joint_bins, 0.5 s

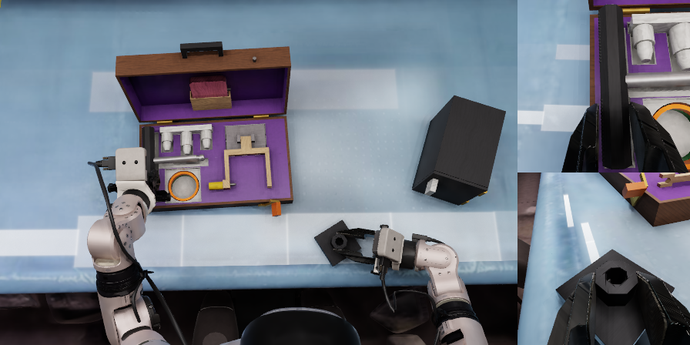R joints -9 -44 22 27 31 -29 69, 216 -121 24, 23 93 -30, 97 -24 0, 28. L joints -27 31 17 -10 -44 84 16, 339 238 54, 63 0 -77, 6 -100 4, 22. Camera 98 33 940, 27 0 -96, 0 -100 0

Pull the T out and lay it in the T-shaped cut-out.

128 128 128 128 128 128 128 0 133 133 125 127 110 122 141 0
